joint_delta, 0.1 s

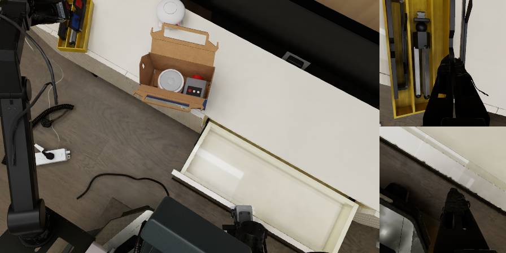R joints 40 109 -15 -54 -21 0, 243 -144 -10, 42 25 -87, 50 -87 -1, 0. L joints 40 133 -128 28 -40 -13, 516 610 89, 60 -8 -80, 40 -83 38, 5. Camera 277 43 869, 15 9 -98, 51 -86 0

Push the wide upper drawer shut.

R490526501478506495500 L499508500494500497495
